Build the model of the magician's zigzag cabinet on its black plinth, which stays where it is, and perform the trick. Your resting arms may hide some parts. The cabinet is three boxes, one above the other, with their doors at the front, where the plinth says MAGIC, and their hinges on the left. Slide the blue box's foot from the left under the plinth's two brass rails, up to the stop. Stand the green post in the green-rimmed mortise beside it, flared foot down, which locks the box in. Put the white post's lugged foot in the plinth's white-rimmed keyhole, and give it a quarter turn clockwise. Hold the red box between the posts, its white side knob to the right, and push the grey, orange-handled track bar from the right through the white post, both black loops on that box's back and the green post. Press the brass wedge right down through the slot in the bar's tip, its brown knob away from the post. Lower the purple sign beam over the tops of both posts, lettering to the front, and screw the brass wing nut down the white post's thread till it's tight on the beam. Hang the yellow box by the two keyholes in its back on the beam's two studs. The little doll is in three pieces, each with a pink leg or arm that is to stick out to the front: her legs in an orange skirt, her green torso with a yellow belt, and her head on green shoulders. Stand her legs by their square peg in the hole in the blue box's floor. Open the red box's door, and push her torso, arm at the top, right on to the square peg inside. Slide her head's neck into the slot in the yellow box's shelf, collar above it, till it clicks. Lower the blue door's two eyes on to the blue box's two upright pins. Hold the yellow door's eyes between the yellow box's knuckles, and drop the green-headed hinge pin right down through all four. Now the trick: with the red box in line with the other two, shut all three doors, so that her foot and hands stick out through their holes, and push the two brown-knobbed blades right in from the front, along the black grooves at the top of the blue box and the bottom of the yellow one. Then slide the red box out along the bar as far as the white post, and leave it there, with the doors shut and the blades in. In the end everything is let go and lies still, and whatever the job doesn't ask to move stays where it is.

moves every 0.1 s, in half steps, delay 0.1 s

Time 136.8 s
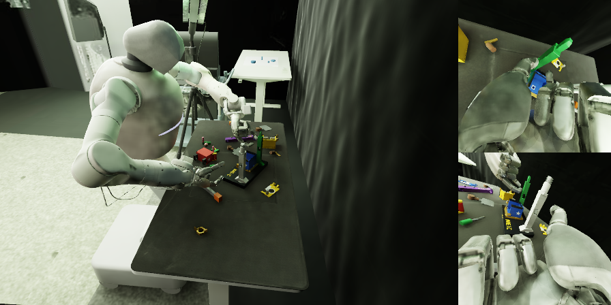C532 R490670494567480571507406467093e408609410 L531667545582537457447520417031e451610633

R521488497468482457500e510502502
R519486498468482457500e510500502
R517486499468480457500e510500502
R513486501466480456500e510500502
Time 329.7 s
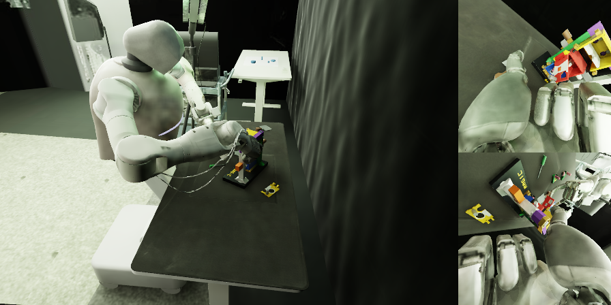C532 R515652496481580557405471509094e432610419 L503674567597522490486517402092e425607650

L504500518
L505502517
L505502517
L506500519
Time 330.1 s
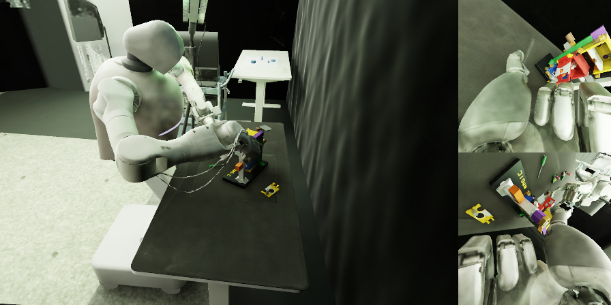C532 R515652496481580557405471509094e432610419 L504674571597522490486517402092e424605651

L507500516
L504500509
L504500509
L506500513
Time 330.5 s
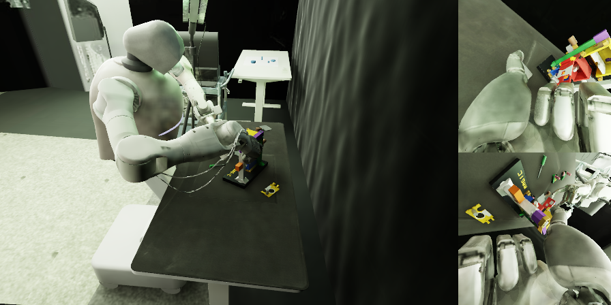C532 R515652496481580557405471509094e432610419 L505674574597522490486517402092e424604652

L505500511
L506500508
L506500508
L506498508
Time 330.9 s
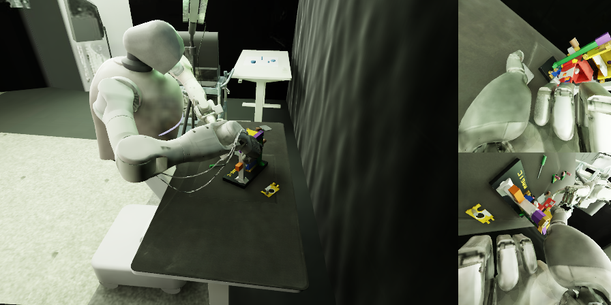C532 R515652496481580557405471509094e432610419 L506674576597522490486517402092e423603652

L505498507
L505500507
L505500507
L504500505
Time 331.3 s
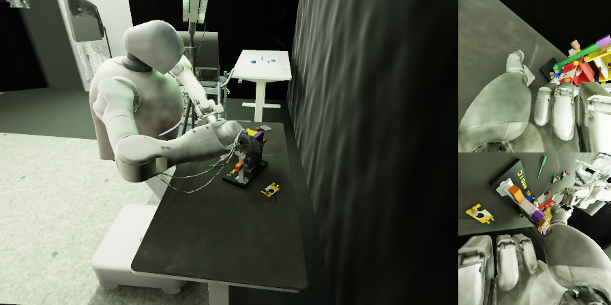C532 R515652496481580557405471509094e432610419 L507674578597522490486517402092e423602652

L504500505
L504500505
L504498505
L504498505
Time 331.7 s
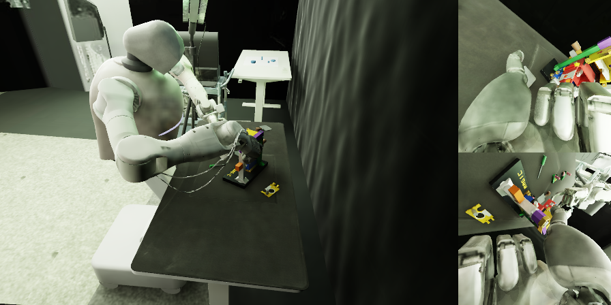C532 R515652496481580557405471509094e432610419 L508674579597522490486517402092e423602652

L504500505
L504500505
L504500505
L504500505
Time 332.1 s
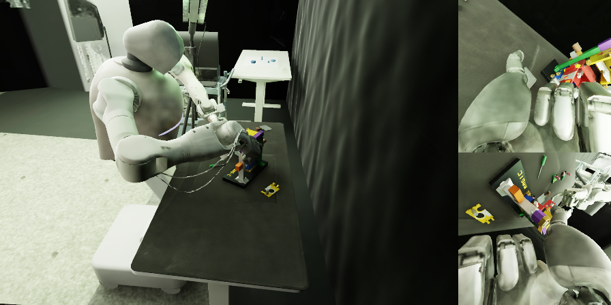C532 R515652496481580557405471509094e432610419 L509674579597522490486517402092e423602652

L504500505
hold
hold
hold
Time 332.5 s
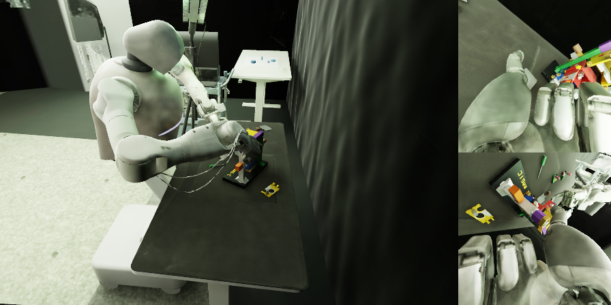C532 R515652496481580557405471509094e432610419 L510674580597522490486517402092e423602653

hold
L494498501
L487496501
L486498502
L488498503
L490498502
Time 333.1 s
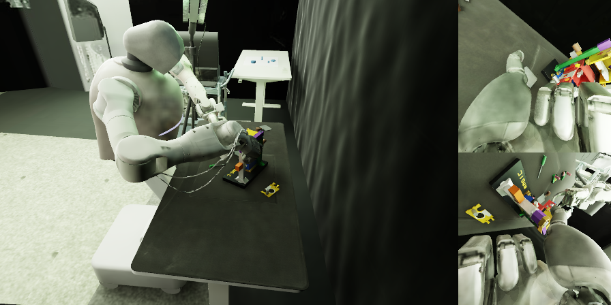C532 R515652496481580557405471509094e432610419 L507673580597522490486517402092e422600653

L490498502
L489498500
L492498501
L494498501
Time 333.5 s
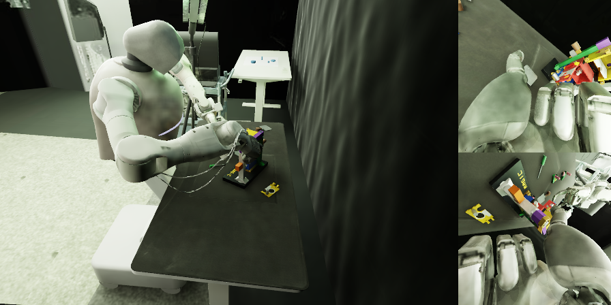C532 R515652496481580557405471509094e432610419 L505673581597522490486517402092e421599654

L494498501
L494500501
L494500501
L492498501
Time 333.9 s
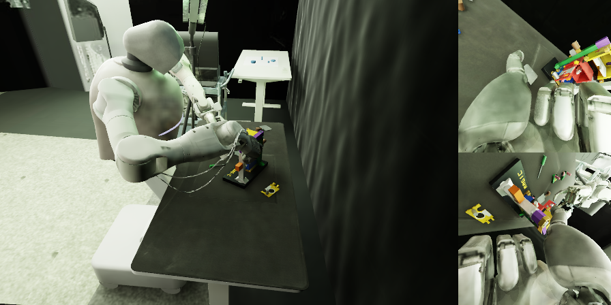C532 R515652496481580557405471509094e432610419 L504673581597522490486517402092e421599654

L492498501
L494498501
L494498501
L494498501
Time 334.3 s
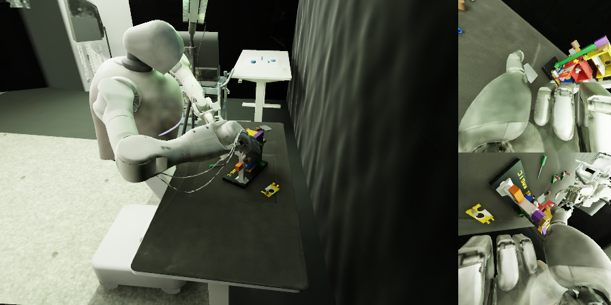C532 R515652496481580557405471509094e432610419 L503672581597522490486517402092e420598654

L494498501
L496500502
hold
hold
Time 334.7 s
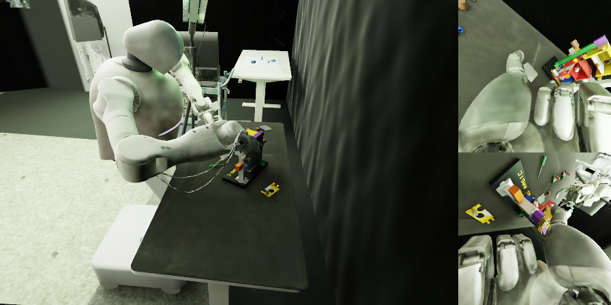C532 R515652496481580557405471509094e432610419 L502672581597522490486517402092e420597655

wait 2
L497504497501502502500e500500500
L490514491501508508500e504500498
L480528485502514519500e508498499
L471536480503520527500e512498497
L462540477505526531500e514498496
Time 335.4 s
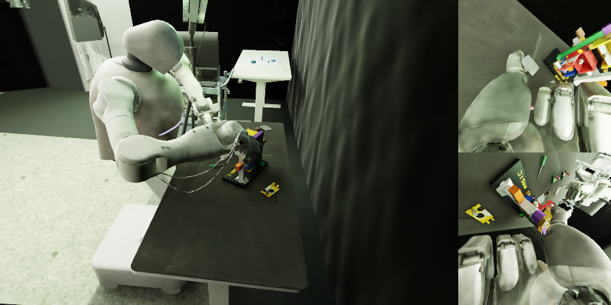C532 R515652496481580557405471509094e432610419 L498677579593532482476516404092e421597654

L454540481505530533500e516496497
L447536484506532534500e518494496
L444530487506532534500e518494496
L446520495505530533500e518494496
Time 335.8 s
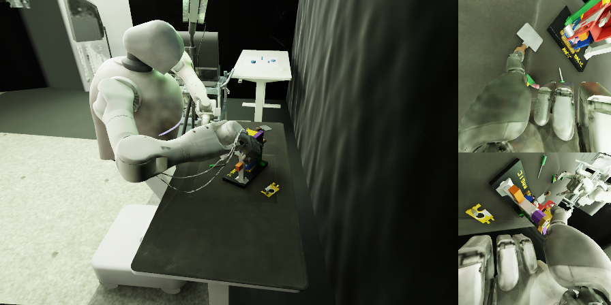C532 R515652496481580557405471509094e432610419 L486686575575556464451511413092e424596654

L448514501506528528500e515492495
L458508503504526524500e514494496
L469502503504520518500e512496497
L481500502502510510500e505496498
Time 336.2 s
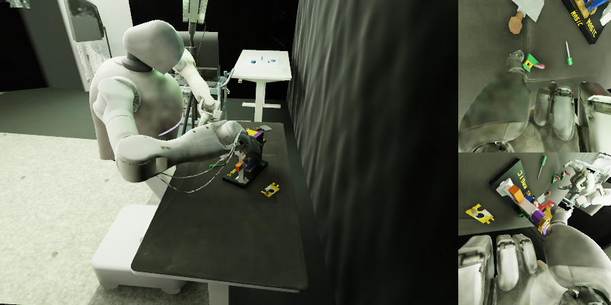C532 R515652496481580557405471509094e432610419 L476689575554570454433502425092e427595653

L494500501e502498499
hold
hold
hold
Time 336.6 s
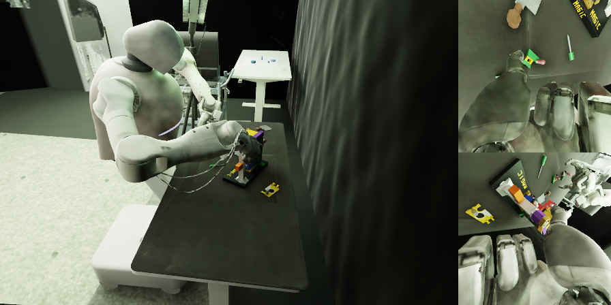C532 R515652496481580557405471509094e432610419 L474689575550572453431500427092e428594653

hold
L504510494500500500460
L507520490500500500460
L508518492499500498460
L508518492499498498476
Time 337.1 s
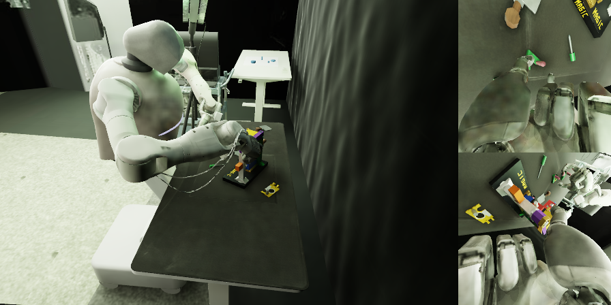C532 R515652496481580557405471509094e432610419 L475691574550572453431500427043e430596652

L508518492500498500491
L508516492
L505512496
L501504497
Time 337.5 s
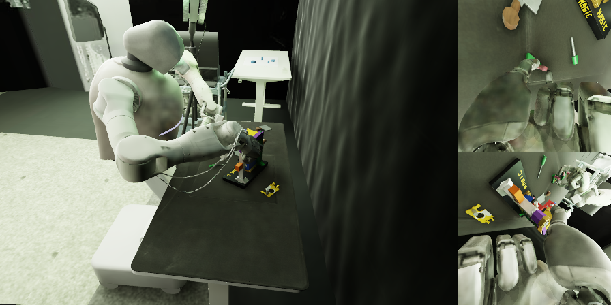C532 R515652496481580557405471509094e432610419 L477695573551572453432500427025e432598650

Le508494499
L500506500500500500492e511496495
L501510497500500500492
L501508497500500500479
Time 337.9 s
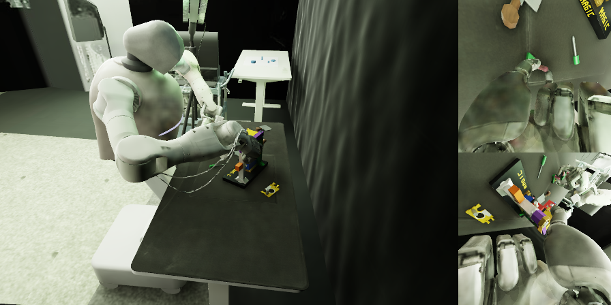C532 R515652496481580557405471509094e432610419 L477696572551572453432500427020e434598650

L500502500499500498482
L500500500499500498494
L500500500500500500494
L500500500500500500494
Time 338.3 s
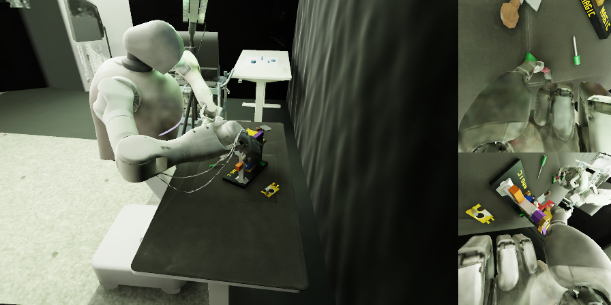C532 R515652496481580557405471509094e432610419 L477696572551572453432500427008e434598650

L500470500
L500440500
L501462502
L501492502
hold
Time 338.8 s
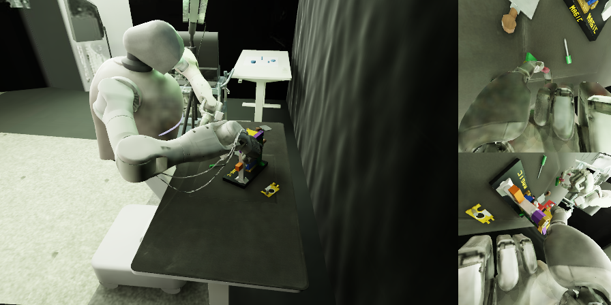C532 R515652496481580557405471509094e432610419 L477689572551572453432500427008e431595651

hold
L503498501e500500500
L512498501502502495494e502500499
L523496503503504488494e504498498
L535492504504504483494e505498498
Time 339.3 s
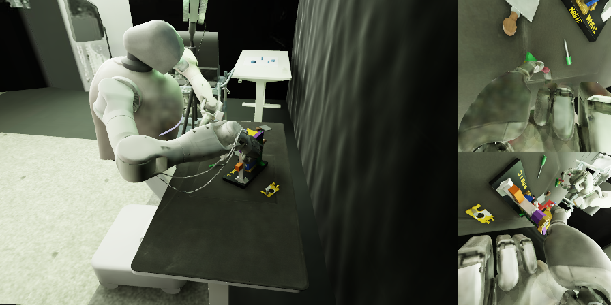C532 R515652496481580557405471509094e432610419 L478689573553571453431503428008e432595651

L545488504505506476494e505498498
L556484504507508471494e507498497
L563478505506508469494e509496496
L571472504506510463494e509496496
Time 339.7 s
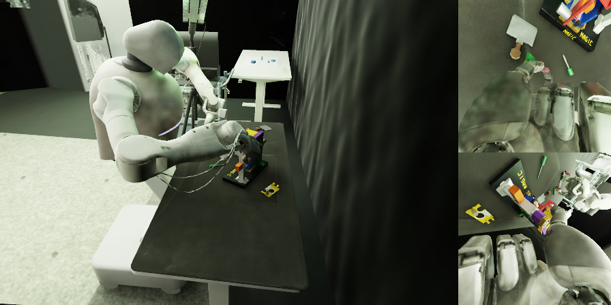C532 R515652496481580557405471509094e432610419 L489686574563562453430519432008e433594651

L575464502508512459494e511496495
L579456500509514457494e511494495
L582448497508516453494e513494494
L581440495508518453494e513492494
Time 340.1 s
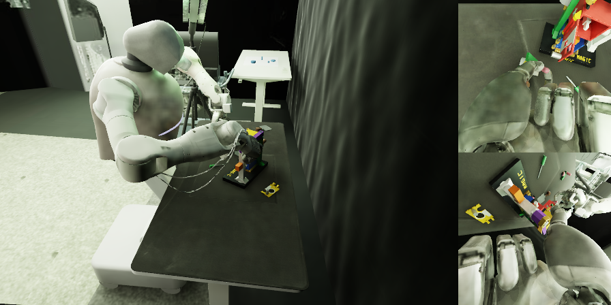C532 R515652496481580557405471509094e432610419 L507677574575543449434546441008e435593650

L577432492509520450494e513492494
L574426489511522450494e513492494
L568422486511524450494e515492494
L562418482513526449494e515490494
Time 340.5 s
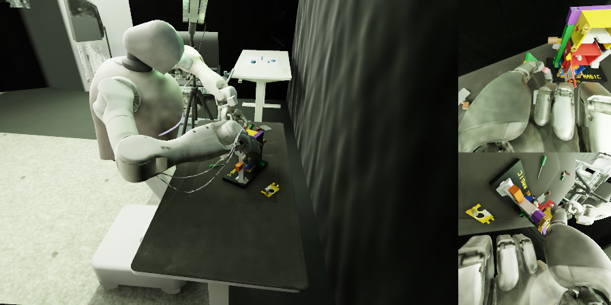C532 R515652496481580557405471509094e432610419 L524661573577517439448573455008e438591648

L555418480515526450494e515490494
L548418479515528450494e515488494
L539420479516530452494e514488492
L532424477518528455494e512488493
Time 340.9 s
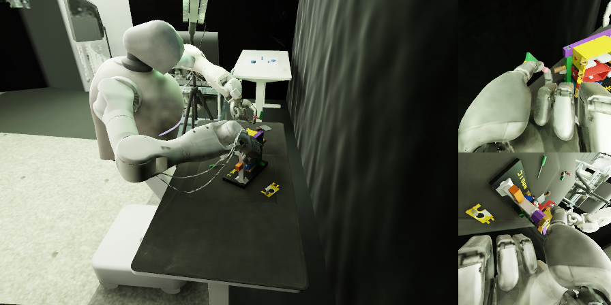C532 R515652496481580557405471509094e432610419 L536642568565497424473593474008e441589647

L526430480521528458494e512488493
L520434480522528460494e512488493
L514440483523526462494e510488493
L511448486523526464494e510488493
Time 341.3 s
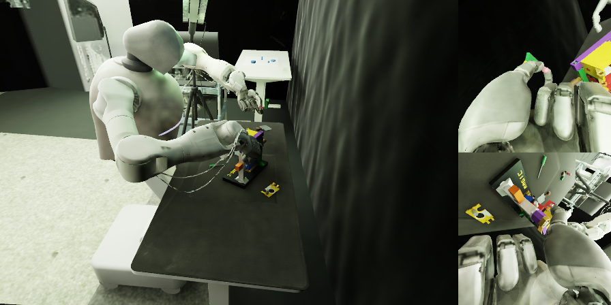C532 R515652496481580557405471509094e432610419 L541626563546493411501600493008e444586646

L510454489523524468494e510488493
L509460492523520473494e508488494
L507466495522518475494e507490495
L505472498521516478494e507490495
